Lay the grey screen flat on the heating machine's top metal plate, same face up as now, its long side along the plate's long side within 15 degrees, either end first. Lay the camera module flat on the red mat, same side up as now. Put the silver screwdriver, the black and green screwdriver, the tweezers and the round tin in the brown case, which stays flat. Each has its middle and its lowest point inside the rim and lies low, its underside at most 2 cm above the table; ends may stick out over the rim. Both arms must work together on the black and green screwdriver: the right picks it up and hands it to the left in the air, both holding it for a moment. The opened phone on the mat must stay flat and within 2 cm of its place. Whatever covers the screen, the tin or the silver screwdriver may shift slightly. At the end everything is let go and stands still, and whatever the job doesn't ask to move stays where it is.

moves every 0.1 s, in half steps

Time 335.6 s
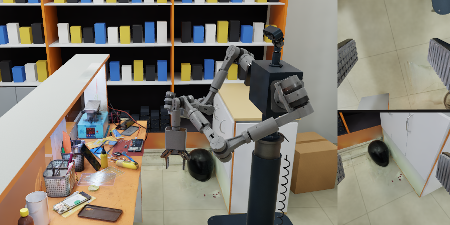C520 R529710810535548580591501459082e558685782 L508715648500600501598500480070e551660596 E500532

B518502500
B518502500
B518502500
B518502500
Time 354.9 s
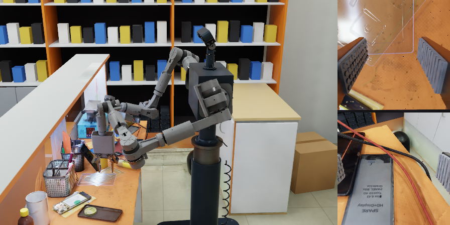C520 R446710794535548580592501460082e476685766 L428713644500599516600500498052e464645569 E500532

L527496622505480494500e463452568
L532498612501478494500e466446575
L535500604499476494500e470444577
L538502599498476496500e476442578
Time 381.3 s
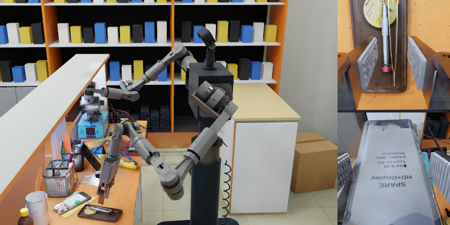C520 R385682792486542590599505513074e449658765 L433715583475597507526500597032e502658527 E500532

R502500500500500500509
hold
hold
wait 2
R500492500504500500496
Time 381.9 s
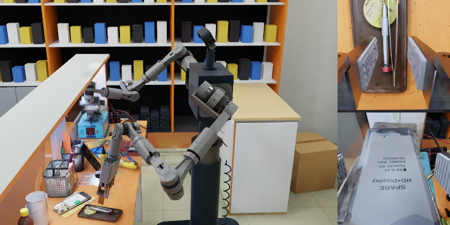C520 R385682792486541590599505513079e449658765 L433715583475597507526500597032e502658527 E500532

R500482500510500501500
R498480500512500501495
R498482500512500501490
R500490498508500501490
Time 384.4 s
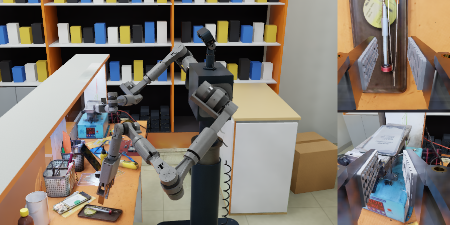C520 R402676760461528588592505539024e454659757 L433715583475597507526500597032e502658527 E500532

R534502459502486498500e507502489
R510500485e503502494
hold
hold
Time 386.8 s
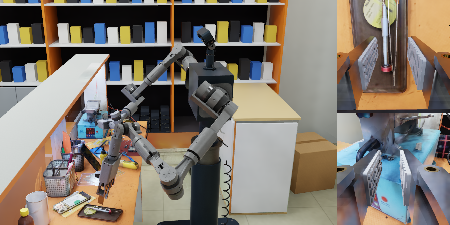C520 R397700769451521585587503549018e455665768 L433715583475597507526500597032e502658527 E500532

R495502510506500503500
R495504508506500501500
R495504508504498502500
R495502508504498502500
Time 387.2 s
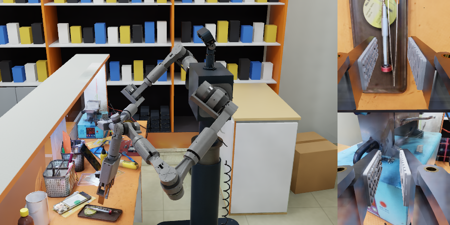C520 R397700771450518585587503550018e455666768 L433715583475597507526500597032e502658527 E500532

R495504508506500503500
R495504508
R497504508504500500500
R495502508506498503500
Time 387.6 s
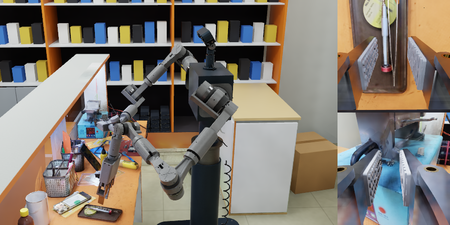C520 R395701773450514585586502550018e456667768 L433715583475597507526500597032e502658527 E500532

R495502508506498503500
R495504508504500500496
R495506508504500500500
R497506506504500502500
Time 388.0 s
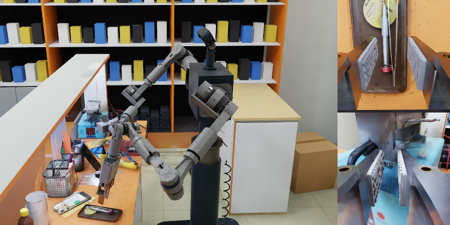C520 R394702774450511586586501551014e456667768 L433715583475597507526500597032e502658527 E500532

R498504504
R498506502
R500508502
R500508502
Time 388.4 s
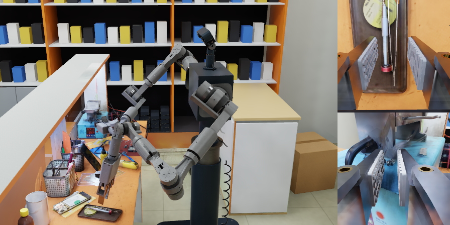C520 R394703775449510586586501551013e457668768 L433715583475597507526500597032e502658527 E500532

R500508500
R500510500
R500508500
R500500500
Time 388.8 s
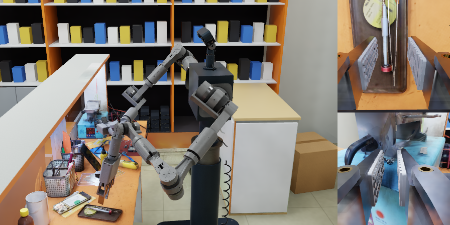C520 R394703775449509586586501551013e457668767 L433715583475597507526500597032e502658527 E500532

hold
hold
R500498500
R502498498
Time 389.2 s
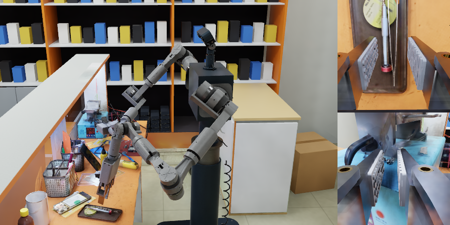C520 R394703775449509586586501551013e457668767 L433715583475597507526500597032e502658527 E500532

R500498500
hold
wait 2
R500498500
R500496502
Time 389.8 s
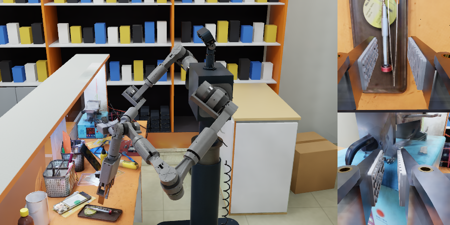C520 R394703774449510586586501551013e457668768 L433715583475597507526500597032e502658527 E500532

R498498504
R495498508
R495498510
R495500510
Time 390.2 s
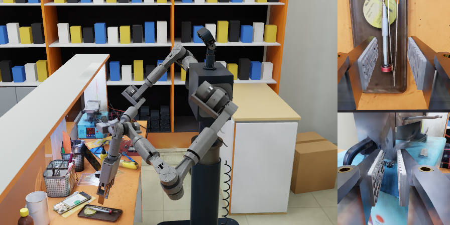C520 R393703776449510586586502551013e457668769 L433715583475597507526500597032e502658527 E500532

R495500508
R495500508
R495500506
R497500508
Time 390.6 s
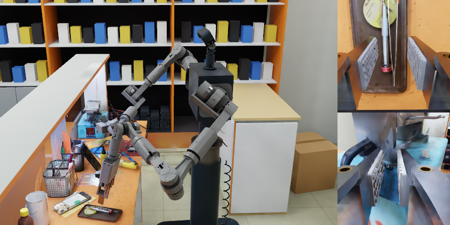C520 R393703777449510586586502551013e456668770 L433715583475597507526500597032e502658527 E500532

R497500508
R495500508
R495500508
R497500506
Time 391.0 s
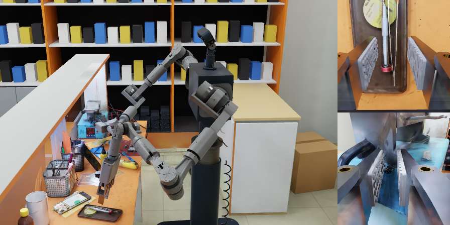C520 R392703779449510586586502551013e456668771 L433715583475597507526500597032e502658527 E500532

R498504504
R500506502
R500502500500500498495
R500500500500500498495
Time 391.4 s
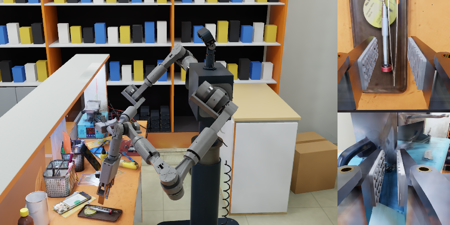C520 R391703779449510585586501551010e456668771 L433715583475597507526500597032e502658527 E500532

R500500502500500500495
R500500502500500500495
R500500500500500500495
R500502500500500500495
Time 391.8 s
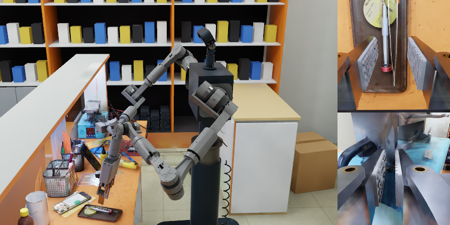C520 R391703779449510585586501551009e456668771 L433715583475597507526500597032e502658527 E500532

R500500502500500500509
hold
hold
hold
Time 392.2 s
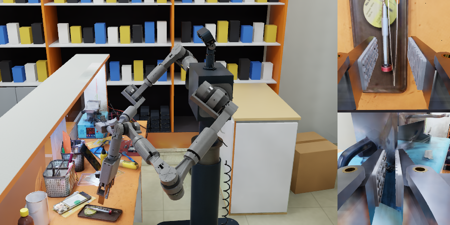C520 R391703779449510585586501551009e456668771 L433715583475597507526500597032e502658527 E500532

R507496495
R513490487
R512490485
R509494489498500500500
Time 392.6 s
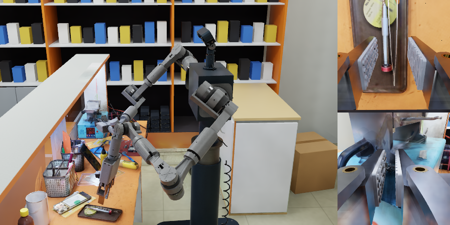C520 R394702777449511586586501551009e456668771 L433715583475597507526500597032e502658527 E500532

R509494491
R507494493498502498500
R507496493
R507496493498500500500
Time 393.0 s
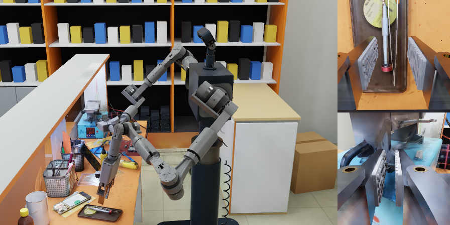C520 R395701776450512586587501550009e456667770 L433715583475597507526500597032e502658527 E500532

R505496492
R502496496
R507490489491502493500
R512482479483504488500
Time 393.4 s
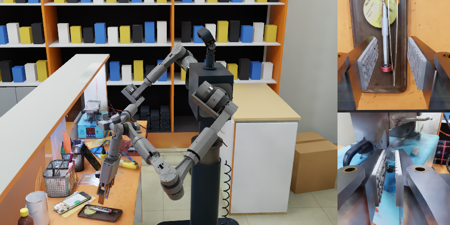C520 R397700773452519586587500549009e455666770 L433715583475597507526500597032e502658527 E500532

R506486485488502495500
R500496496
hold
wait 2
R507496487498498498500e502502496
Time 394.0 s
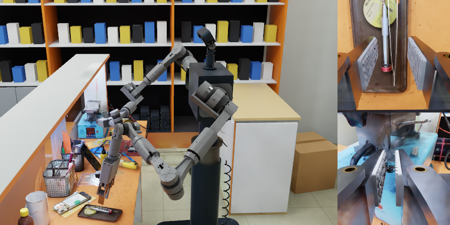C520 R398698771452522585587501549009e454665769 L433715583475597507526500597032e502658527 E500532

R525490454493490493500e509508489
R548484425487480491500e514512485
R561482416483476488500e518514482
R558482428483480488500e518514482
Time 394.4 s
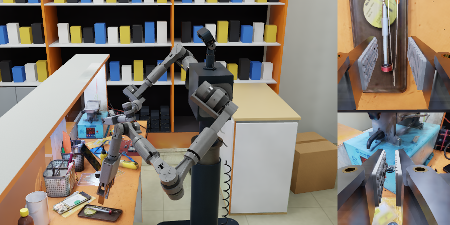C520 R408694757444534575580499560009e456667767 L433715583475597507526500597032e502658527 E500532

R541488456489486493500e511510487
R516496484496494498500e505504494
R502500496
hold
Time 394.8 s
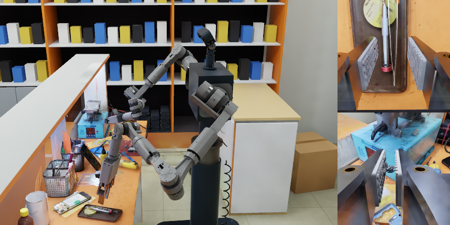C520 R412693753442538572577500563009e458668765 L433715583475597507526500597032e502658527 E500532

hold
hold
R503510488498496498500e500500496
R512538461494488495500e503498488
R529570435491482493500e506496477
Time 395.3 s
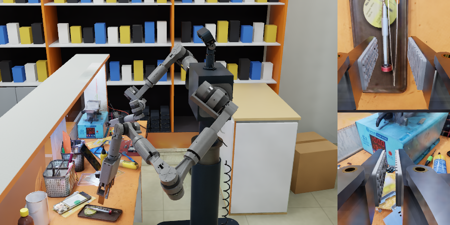C520 R414700747438542567574500568009e458668764 L433715583475597507526500597032e502658527 E500532

R546588424487478491500e507496471
R557590432487482489500e509496473
R555576452491488489500e507496475
R537546474495492493500e504496484
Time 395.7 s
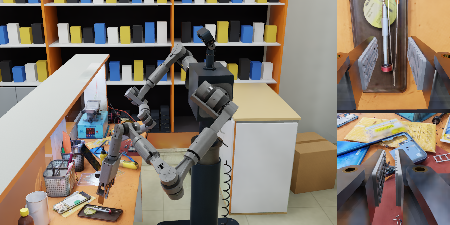C520 R425717735435552556565501576009e460667758 L433715583475597507526500597032e502658527 E500532

R515516492e500498496
hold
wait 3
R502504500
R502508502
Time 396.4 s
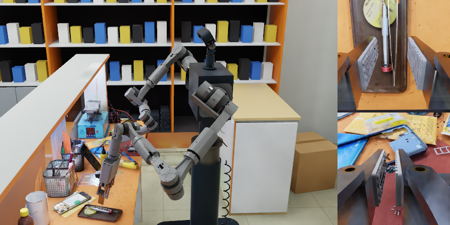C520 R426719734435552555564501577009e460667758 L433715583475597507526500597032e502658527 E500532

R504508502
R504506502
R502508502500502498500
R502508502
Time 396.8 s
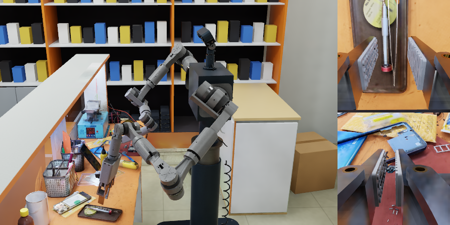C520 R426720735435552555565500576009e460668758 L433715583475597507526500597032e502658527 E500532

R504508502
R502508502
R500508500
R502508500
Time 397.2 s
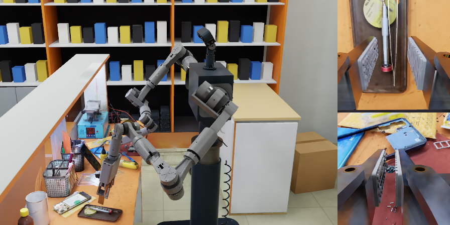C520 R427722735435553555565500576009e461668758 L433715583475597507526500597032e502658527 E500532

R502510500
R500508500
R500508502
R500508500
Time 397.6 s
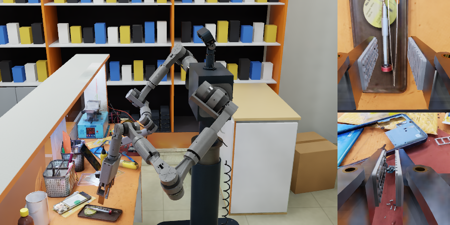C520 R427724735435553555565500576009e462669758 L433715583475597507526500597032e502658527 E500532

R502508500
R502508500
R500504500
Re494494499
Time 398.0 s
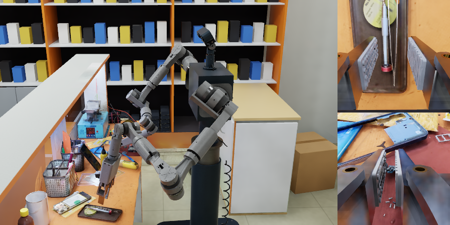C520 R427725735435553555565500576009e462669758 L433715583475597507526500597032e502658527 E500532

hold
hold
hold
hold
R500500500498500500514
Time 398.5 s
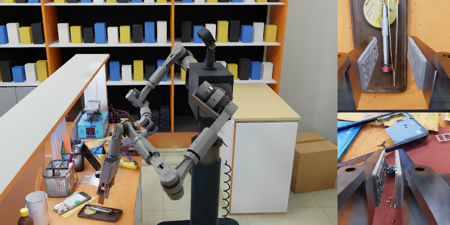C520 R427725735435553555565500576010e462669758 L433715583475597507526500597032e502658527 E500532

R500500500498500500511
R500500500500500500508
hold
hold
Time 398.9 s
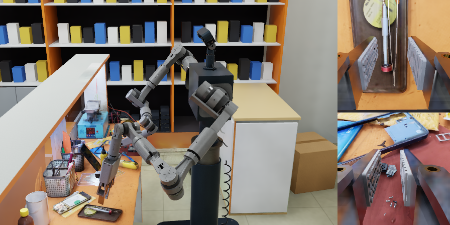C520 R427725735435553555565500576019e462669758 L433715583475597507526500597032e502658527 E500532

hold
R504484498
R507468495
R509460491500500500507
R513456487500500500507
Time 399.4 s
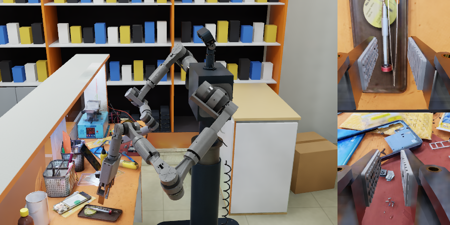C520 R429718734436553555565500576021e460667757 L433715583475597507526500597032e502658527 E500532

R507476491500498500506
R500494496
hold
hold
R489506525496512500500e492500515
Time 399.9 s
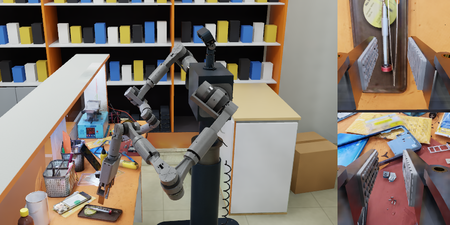C520 R429716733436553555566501575024e459665758 L433715583475597507526500597032e502658527 E500532

R467514587490540499500e474498556
R444518653484570502500e458492598
R439510681479584506500e453482622
R448498667481578510500e460478616
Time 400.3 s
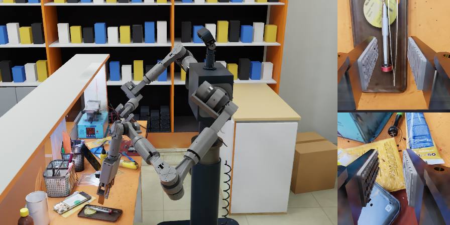C520 R419719764467561572594511533024e452663774 L433715583475597507526500597032e502658527 E500532

R466492609487550509500e478482578
R485494547496520504500e490492535
R497498508
hold
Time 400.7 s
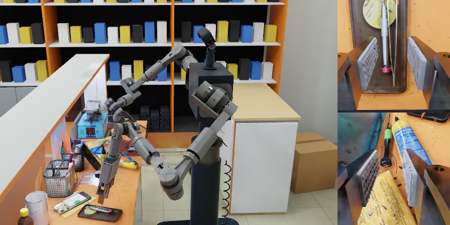C520 R416718774477563574597515517024e449661784 L433715583475597507526500597032e501658527 E500532

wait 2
R492506515500496504500e502504522
R478514542497490512500e504506559
R477514548497490514500e505506565
R491506527499494506500e504502535
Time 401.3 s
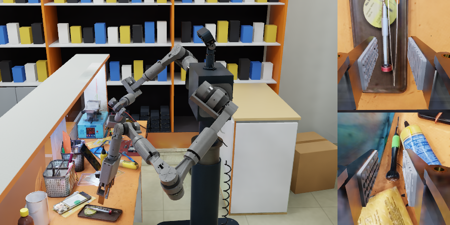C520 R413720780469563571595521523024e450662792 L433715583475597507526500597032e502658527 E500532

R501502508
hold
hold
hold
R500504500
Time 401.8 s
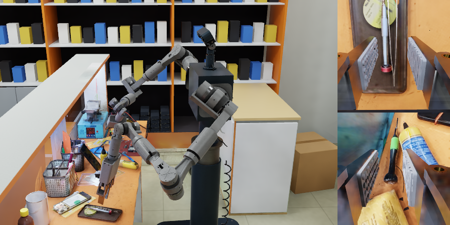C520 R413720781468563571595522523024e450662793 L433715583475597507526500597032e501658527 E500532

R498506502
R498508504
R498508504
R500508504
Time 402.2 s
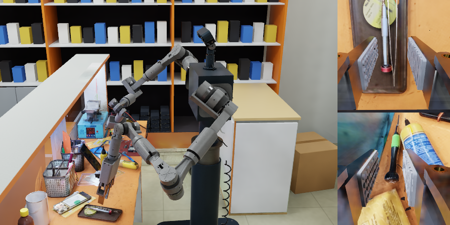C520 R412722781468563571595522523024e451663793 L433715583475597507526500597032e501658527 E500532

R500508504
R500510504500502500500
R500508504
R500506502
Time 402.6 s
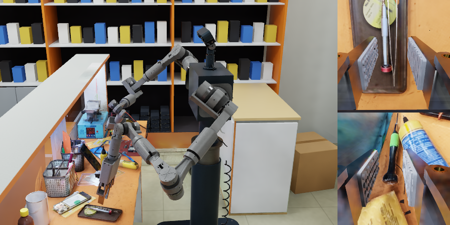C520 R412723782469563571595521523024e451663793 L433715583475597507526500597032e501658527 E500532

R500508502
R500508502
R500510502
R500510502
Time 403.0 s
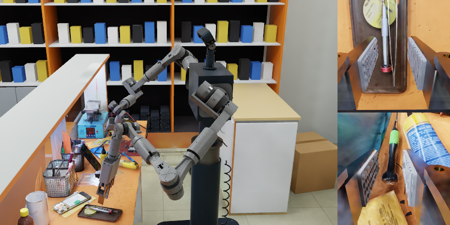C520 R411725782469563571595522523024e451664794 L433715583475597507526500597032e501658527 E500532

R500508502
R500508502
R500510500
R500500500
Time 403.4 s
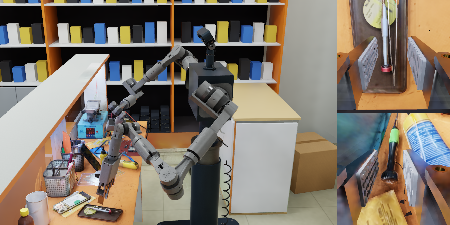C520 R411726782469562572595521523025e452664793 L433715583475597507526500597032e501658527 E500532

R500500500
R500502500
R502498500
R502498500
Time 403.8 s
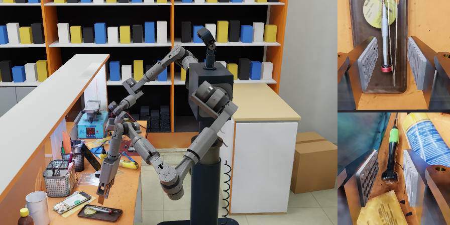C520 R411726782469563571595522523025e452664793 L433715583475597507526500597032e501658527 E500532

hold
R500498500
R500496500
hold
hold
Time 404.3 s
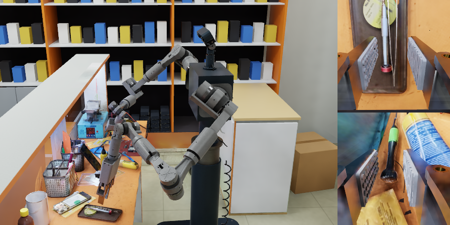C520 R412726782469563571595522523025e452664793 L433715583475597507526500597032e501658527 E500532

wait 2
R500502500
R500506500
R500504500500498498495
R500500500500498500495
R500500500500500500491
R500500500500500500491
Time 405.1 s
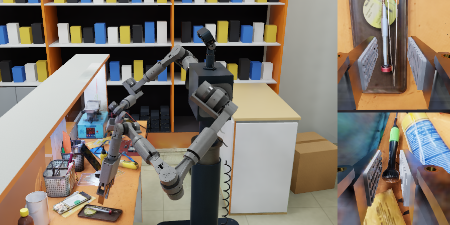C520 R412726782469563571595521524016e452664793 L433715583475597507526500597032e501658527 E500532

R500500500500500500492
R500502500500500500494
R500500500500500500495
R500500500500500500495
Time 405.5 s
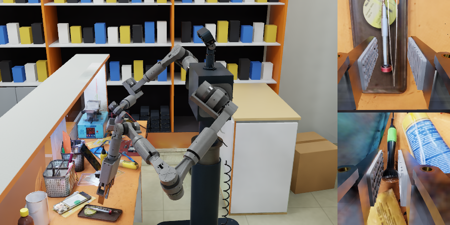C520 R412726782468563571595521524015e452664794 L433715583475597507526500597032e501658527 E500532

R500486500500500500506
R504472500
R504456498
R502444496
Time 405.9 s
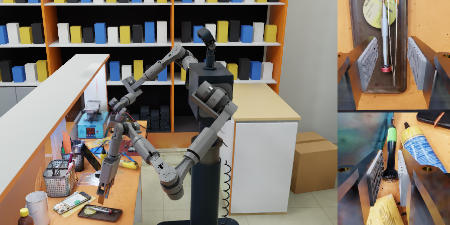C520 R413719782469563571595520524015e450662794 L433715583475597507526500597032e501658527 E500532

R510432483
R521422472
R519436468
R517452470
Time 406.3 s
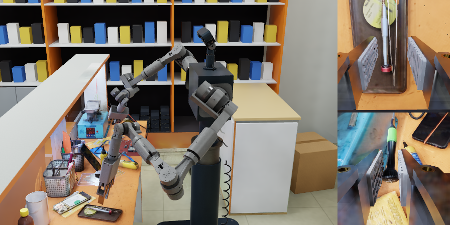C520 R417704777469563572595521523015e446657790 L433715583475597507526500597032e501658527 E500532

R510474483
R501496494
hold
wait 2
R497496470498492500500e496494483
